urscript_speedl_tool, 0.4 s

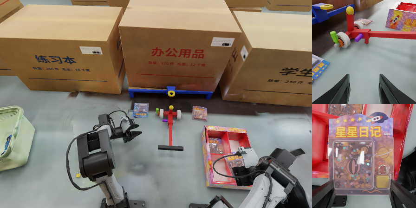R 381 694 176, 14 95 29, 98 -18 10, 80. L -93 768 425, 86 35 37, 40 0 -92, 44. Camera 863, 1 79 62, 100 -1 0

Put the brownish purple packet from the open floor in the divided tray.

speedl(in_tool([-0.030, 0.050, 0.038, -0.04, -0.06, 0.20]), a=5) # right
rq_move(153) # right
speedl(in_tool([0.000, 0.000, 0.000, 0.00, 0.00, 0.00]), a=5) # left
rq_move(139) # left
